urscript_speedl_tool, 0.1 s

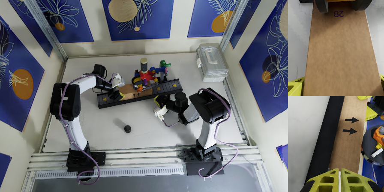R 41 866 516, -79 29 54, -24 -96 16, 0. L -160 860 576, 72 68 14, 20 -2 -98, 72. Camera 941, -3 85 53, 100 3 0

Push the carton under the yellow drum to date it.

speedl(in_tool([0.000, 0.000, 0.000, 0.00, 0.00, 0.00]), a=5) # right
rq_move(255) # right
speedl(in_tool([-0.033, 0.000, -0.036, -0.03, 0.01, 0.03]), a=5) # left
rq_move(68) # left
